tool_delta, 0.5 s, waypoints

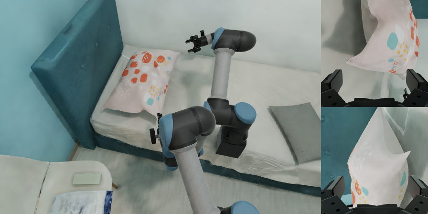R 210 1068 1417, -94 31 -12, 30 95 3, 85. L -12 1104 738, -20 38 90, -9 -92 37, 85. Camera 1679, 0 80 61, 100 0 0

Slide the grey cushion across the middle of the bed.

R492481488500501500501 L505515485499500500501
